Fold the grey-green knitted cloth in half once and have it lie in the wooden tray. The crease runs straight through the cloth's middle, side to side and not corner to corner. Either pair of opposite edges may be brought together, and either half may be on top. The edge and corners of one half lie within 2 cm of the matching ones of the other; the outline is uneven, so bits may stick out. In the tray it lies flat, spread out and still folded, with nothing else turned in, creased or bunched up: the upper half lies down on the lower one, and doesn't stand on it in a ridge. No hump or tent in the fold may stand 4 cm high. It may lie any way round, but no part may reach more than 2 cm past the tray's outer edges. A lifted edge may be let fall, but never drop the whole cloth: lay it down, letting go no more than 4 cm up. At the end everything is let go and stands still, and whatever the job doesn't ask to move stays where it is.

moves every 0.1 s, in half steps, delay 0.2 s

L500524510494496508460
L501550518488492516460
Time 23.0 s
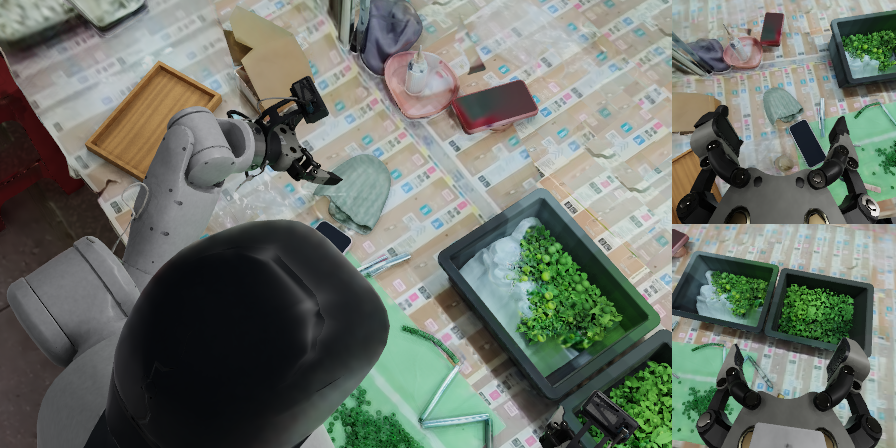C563 R597805312556559558573498432121e509801228 L500803431573560534542500409121e422797346

L503566525486490522460
L505568527484488523460e506492541
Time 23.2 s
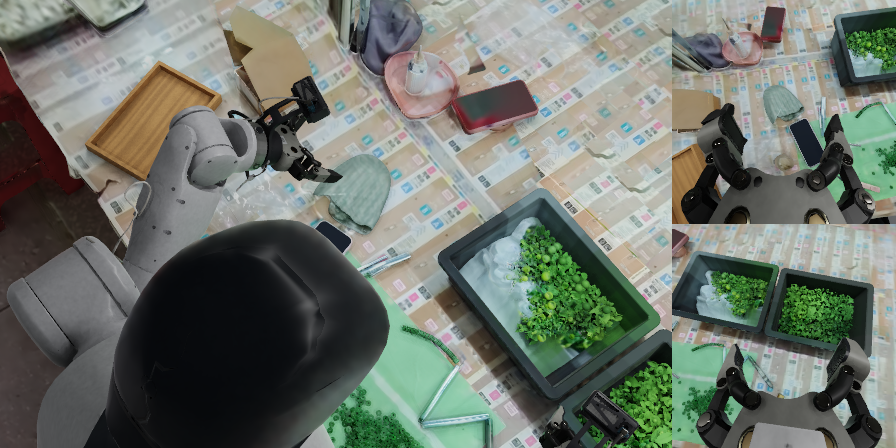C563 R597805312556559558573498432121e509801228 L500808433568565533545498411090e423797347

L504556521488490519460e500492538
L501556521490492520473
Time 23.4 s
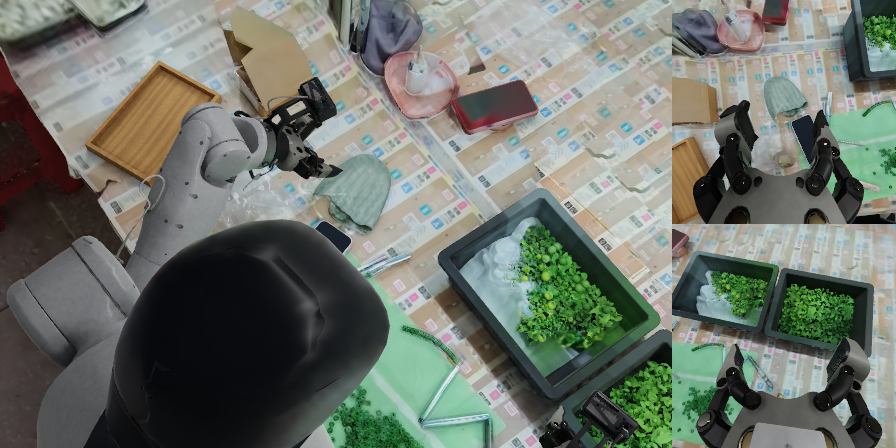C563 R597805312556559558573498432121e509801228 L500815436562572533550497413065e424796351

L501564524486490522488
L504556521486492517500
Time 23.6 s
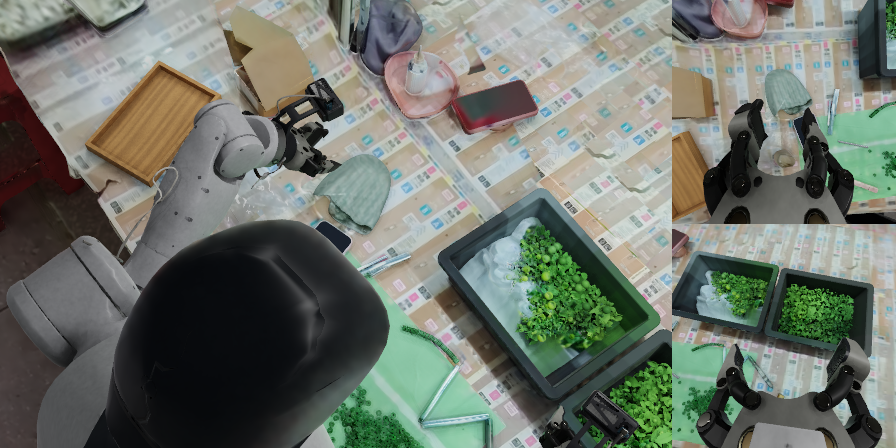C563 R597805312556559558573498432121e509801228 L500819437557576532552497415044e425796353

L504554521486492517500e515486542
L501564524486488522500e517482549
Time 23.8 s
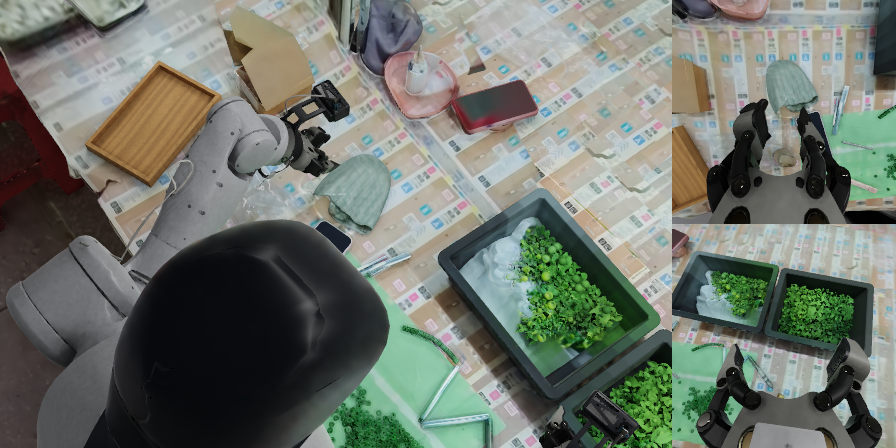C563 R597805312556559558573498432121e509801228 L500827440549582529556496417037e428795358

L500556523488492521500
L501556521487492520500
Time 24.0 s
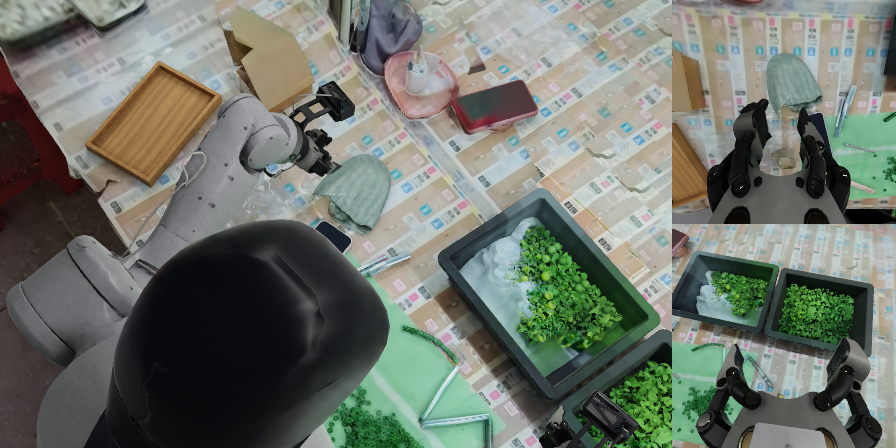C563 R597805312556559558573498432121e509801228 L500831442544585528559496419037e429794360

L502560527486488522500
L503554522486490517500
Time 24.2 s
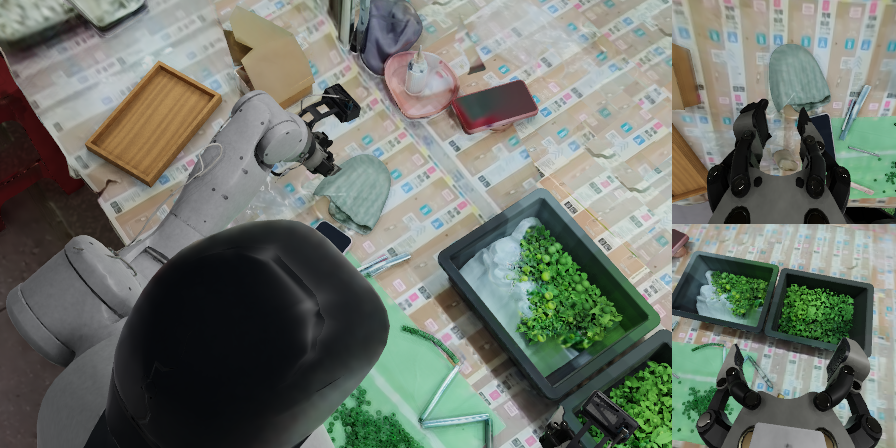C563 R597805312556559558573498432121e509801228 L500839444535590524562497422037e433791366

L504544518489494514500
L501540518492494514500
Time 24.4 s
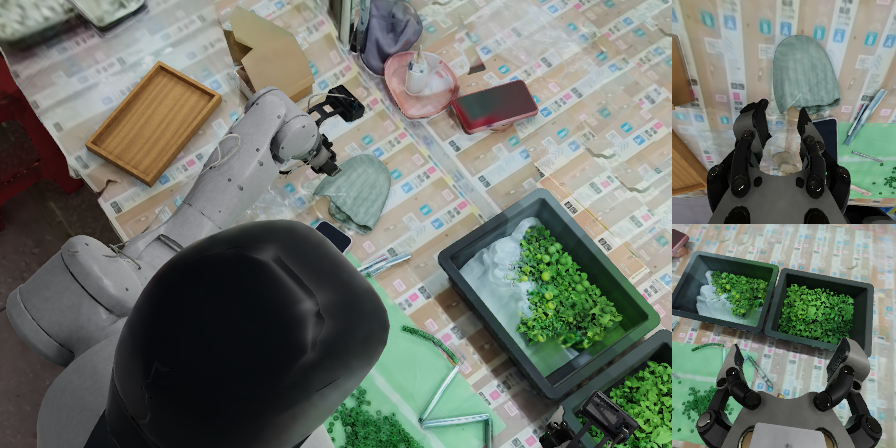C563 R597805312556559558573498432121e509801228 L500845446528594521565497424037e437789369

L502534514493494512500
L501526511493494509500
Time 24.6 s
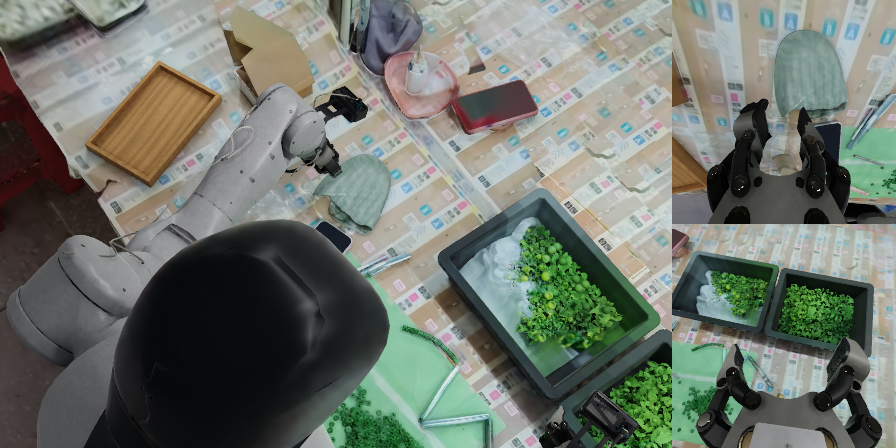C563 R597805312556559558573498432121e509801228 L500849448523596518567498426037e440787372

L501522511494496508500e516476528
L501512508498498506500e507484521
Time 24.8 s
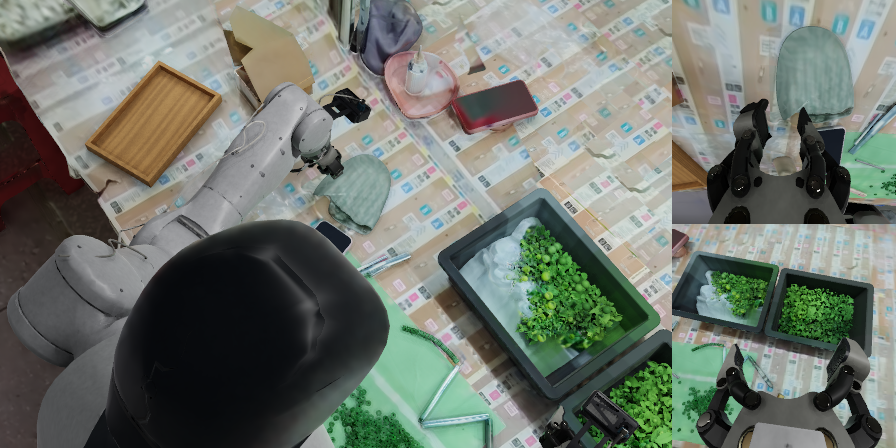C563 R597805312556559558573498432121e509801228 L500852449519597516569498427037e443785375

L499510507498498506500
L501512506
